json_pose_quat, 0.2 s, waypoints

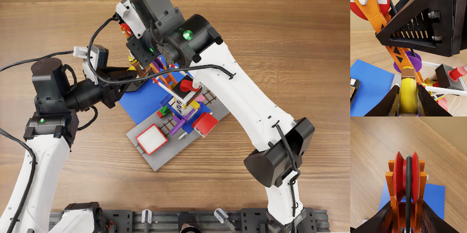R 416 112 285, 47 46 -75, 72 -70 2, 27. L 342 134 263, 57 -77 -29, -61 -63 48, 16. Camera 29 21 890, 31 1 -95, -1 -100 -1
{"right": {"position": [0.416, 0.112, 0.285], "rotation": [0.128, -0.860, -0.369, -0.329], "gripper": 0.027}, "left": {"position": [0.342, 0.134, 0.263], "rotation": [0.397, 0.785, -0.166, 0.446], "gripper": 0.016}}

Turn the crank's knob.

{"right": {"position": [0.414, 0.114, 0.286], "rotation": [0.134, -0.858, -0.372, -0.329], "gripper": 0.021}, "left": {"position": [0.332, 0.126, 0.264], "rotation": [0.399, 0.789, -0.160, 0.440], "gripper": 0.013}}
